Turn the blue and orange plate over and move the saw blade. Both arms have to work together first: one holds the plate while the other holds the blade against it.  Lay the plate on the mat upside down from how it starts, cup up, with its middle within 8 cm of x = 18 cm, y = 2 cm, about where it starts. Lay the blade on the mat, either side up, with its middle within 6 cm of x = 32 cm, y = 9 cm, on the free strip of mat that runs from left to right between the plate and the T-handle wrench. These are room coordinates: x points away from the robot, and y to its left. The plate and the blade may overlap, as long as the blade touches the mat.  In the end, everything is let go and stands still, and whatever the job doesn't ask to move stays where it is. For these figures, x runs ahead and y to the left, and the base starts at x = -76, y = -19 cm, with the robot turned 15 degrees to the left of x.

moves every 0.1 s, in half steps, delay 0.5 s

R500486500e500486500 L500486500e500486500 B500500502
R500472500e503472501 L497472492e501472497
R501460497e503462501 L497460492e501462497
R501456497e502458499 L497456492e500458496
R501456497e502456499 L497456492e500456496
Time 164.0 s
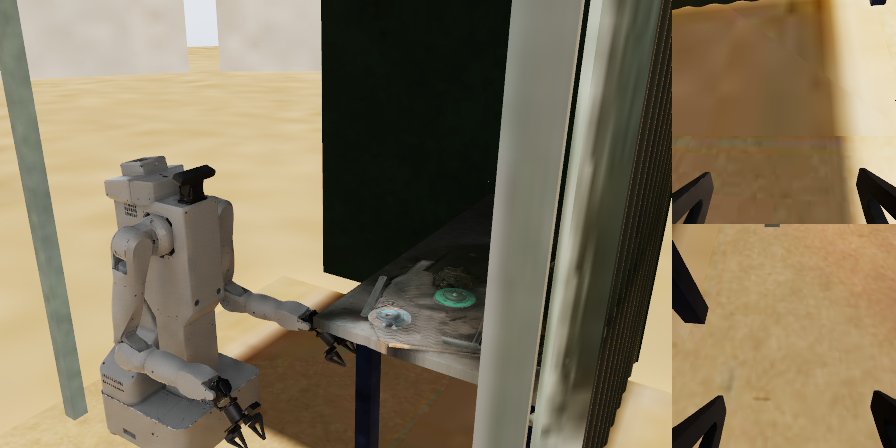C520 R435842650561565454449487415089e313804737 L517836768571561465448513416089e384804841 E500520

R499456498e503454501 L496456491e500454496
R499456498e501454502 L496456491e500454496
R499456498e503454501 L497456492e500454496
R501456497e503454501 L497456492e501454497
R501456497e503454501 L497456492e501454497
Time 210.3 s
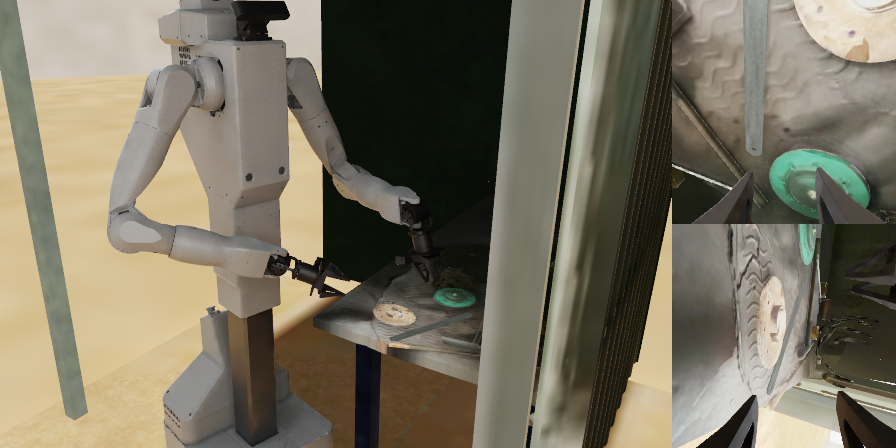C520 R509699654594535494535406498048e357647636 L574696657524595481445530578038e509649763 E500556

hold
hold
hold
hold
hold
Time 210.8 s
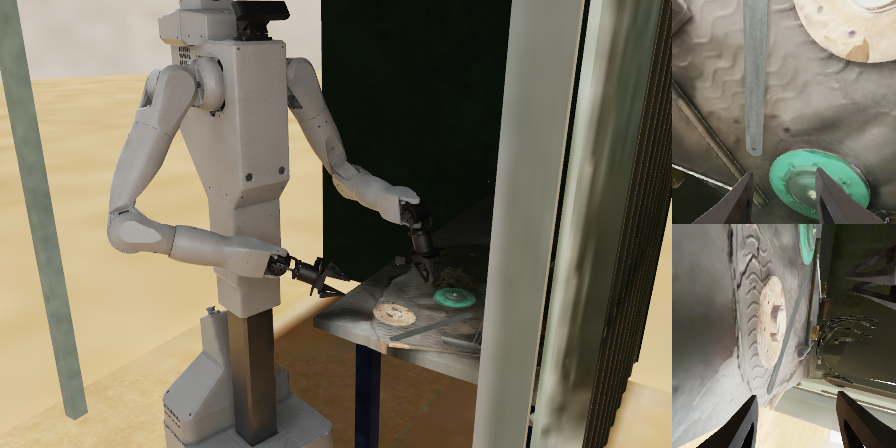C520 R509699654594535494535406498048e357647636 L574696657524595481445530578038e509649763 E500556

hold
hold
hold
hold
hold
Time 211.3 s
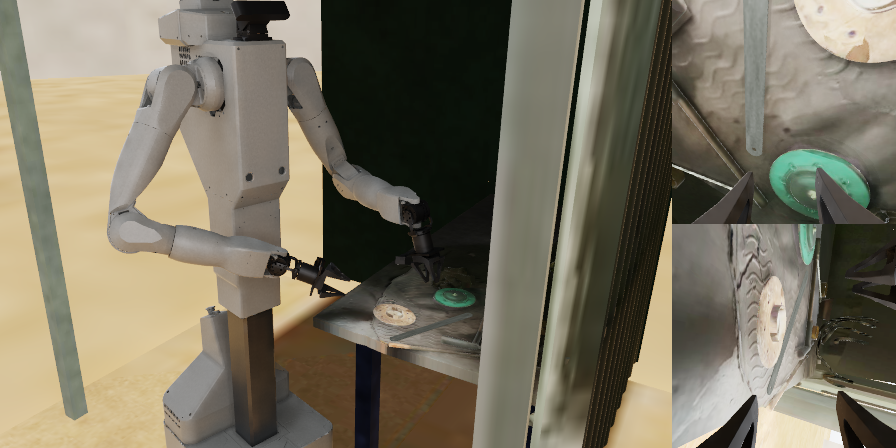C520 R509699654594535494535406498048e357647636 L574696657524595481445530578038e509649763 E500556

done
